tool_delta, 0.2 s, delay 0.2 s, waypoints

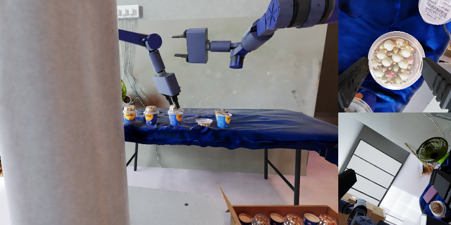R 33 -150 916, -91 -7 40, 15 86 49, 82. L 24 120 831, 36 91 21, 44 3 -90, 53. Camera 217, 0 18 98, 100 0 0

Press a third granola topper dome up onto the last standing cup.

R500500500499499500501 L498501506500500500496
